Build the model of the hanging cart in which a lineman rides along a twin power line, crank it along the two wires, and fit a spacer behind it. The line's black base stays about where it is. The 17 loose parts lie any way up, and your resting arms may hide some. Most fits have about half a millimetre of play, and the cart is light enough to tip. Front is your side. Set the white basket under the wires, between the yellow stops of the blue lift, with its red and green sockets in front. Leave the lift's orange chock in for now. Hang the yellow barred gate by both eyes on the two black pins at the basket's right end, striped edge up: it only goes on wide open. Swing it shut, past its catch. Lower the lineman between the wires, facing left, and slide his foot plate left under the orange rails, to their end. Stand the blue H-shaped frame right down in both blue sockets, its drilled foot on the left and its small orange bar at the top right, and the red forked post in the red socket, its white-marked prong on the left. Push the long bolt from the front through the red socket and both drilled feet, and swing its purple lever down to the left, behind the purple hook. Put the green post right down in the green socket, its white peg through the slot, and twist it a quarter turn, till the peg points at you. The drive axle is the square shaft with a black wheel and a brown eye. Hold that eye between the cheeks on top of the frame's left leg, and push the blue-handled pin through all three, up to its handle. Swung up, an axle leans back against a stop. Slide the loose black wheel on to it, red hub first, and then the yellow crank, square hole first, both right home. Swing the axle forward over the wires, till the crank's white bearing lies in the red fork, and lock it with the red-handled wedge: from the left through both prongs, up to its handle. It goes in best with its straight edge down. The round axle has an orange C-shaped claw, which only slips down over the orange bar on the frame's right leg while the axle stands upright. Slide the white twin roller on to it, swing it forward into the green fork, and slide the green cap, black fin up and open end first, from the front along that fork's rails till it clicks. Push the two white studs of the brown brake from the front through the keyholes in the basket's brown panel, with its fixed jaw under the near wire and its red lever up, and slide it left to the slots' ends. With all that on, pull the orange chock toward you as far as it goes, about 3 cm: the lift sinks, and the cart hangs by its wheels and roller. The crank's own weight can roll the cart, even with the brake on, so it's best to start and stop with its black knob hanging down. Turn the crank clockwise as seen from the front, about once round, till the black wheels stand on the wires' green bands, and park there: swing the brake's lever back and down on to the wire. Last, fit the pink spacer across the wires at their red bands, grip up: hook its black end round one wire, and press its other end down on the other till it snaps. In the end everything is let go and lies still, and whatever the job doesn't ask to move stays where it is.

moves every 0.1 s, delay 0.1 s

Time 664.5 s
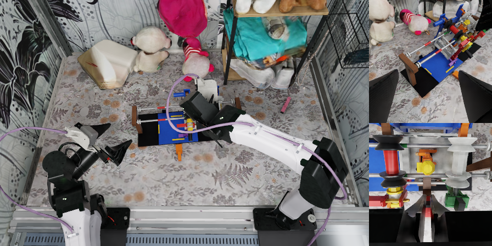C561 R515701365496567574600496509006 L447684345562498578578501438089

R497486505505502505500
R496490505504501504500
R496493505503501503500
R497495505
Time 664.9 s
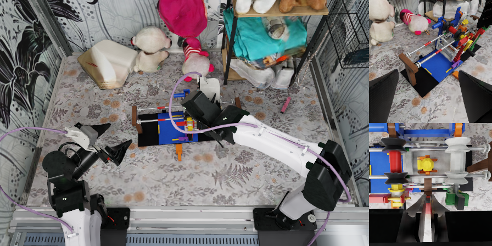C561 R514698365495565576600500508006 L447684345562498578578501438089

R498496504
R498497503
R498497503
R498498502
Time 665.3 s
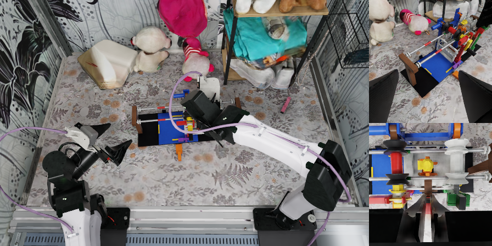C561 R514698366494564576600500507006 L447684345562498578578501438089

R499498502
hold
hold
R500498501
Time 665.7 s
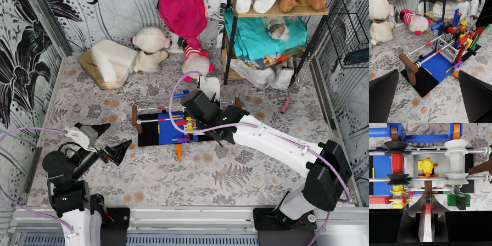C561 R514697366494564577600501507006 L447684345562498578578501438089

R501497502
R501495502
R501493503
R501493502
R502493502
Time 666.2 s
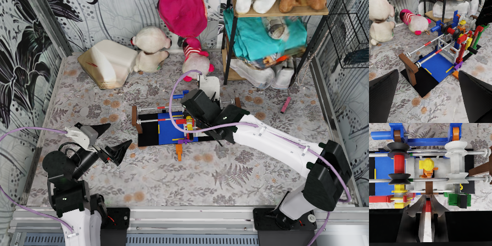C561 R514696366493564577600501507006 L447684345562498578578501438089

R500492499
R499492497
R499493492502501501500
R500493488502502502500
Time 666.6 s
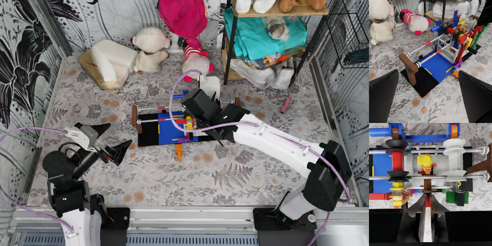C561 R514696365494565575600500508006 L447684345562498578578501438089

R500494485503502502500
R503496486503502502500
R507504491503503501500
R509513495502503499500
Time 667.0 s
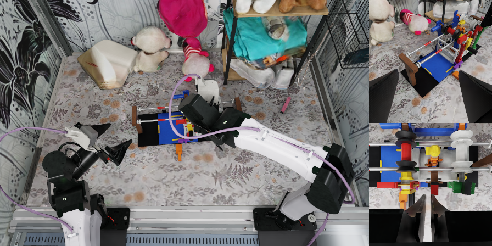C561 R512695360490565576599503510006 L447684345562498578578501438089

R509516499502503498500
R506513502503503499500
R503506504504503500500
R502501505504503501500
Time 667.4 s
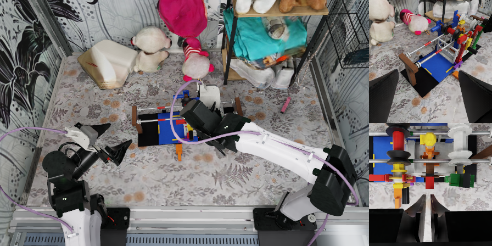C561 R514699358492567574600501509006 L447684345562498578578501438089

R502499505504502501500
R503499505504502501500
R503499505504502500500
R503500504504502500500
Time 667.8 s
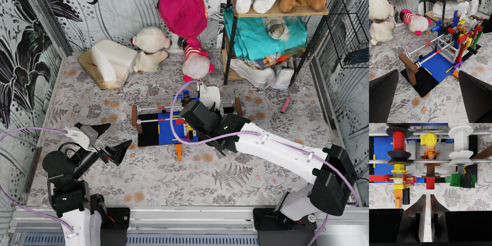C561 R513699358492566575600502509006 L447684345562498578578501438089

R503499504503502500500
R503499503
R501498502
hold
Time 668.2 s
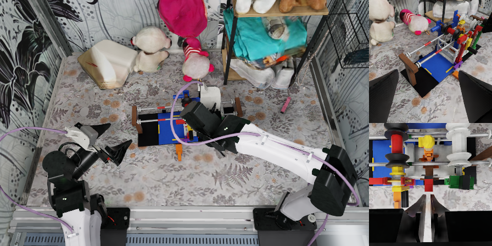C561 R514699359493564576600502507006 L447684345562498578578501438089

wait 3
R501500501
R501500502
R500498505
R499498506
R498497508
R497496511
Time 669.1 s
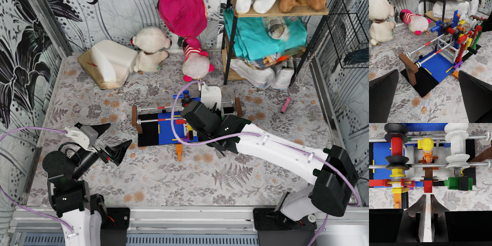C561 R514699360494563577600502507006 L447684345562498578578501438089

R496496512
R494495513
R492496514
R490497514
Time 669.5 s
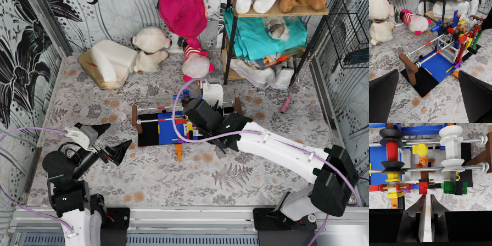C561 R516698362495563578600501505006 L447684345562498578578501438089

R489499514
R489499514
R489499514
R490499514
